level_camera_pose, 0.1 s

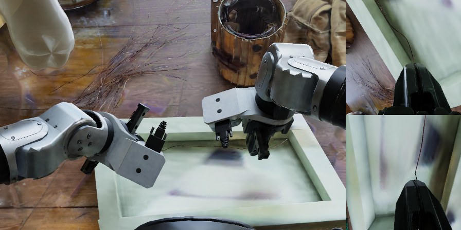R 82 615 269, -15 97 -20, -6 19 98, 0. L -89 601 277, 36 90 27, -54 43 -72, 1. Camera 712, -6 88 48, 100 6 0
R520654317485597480494519598000 L478650319536590527446543428001

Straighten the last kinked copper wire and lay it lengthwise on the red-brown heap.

R521654318485597479504522598000 L477651320534589530454544423000
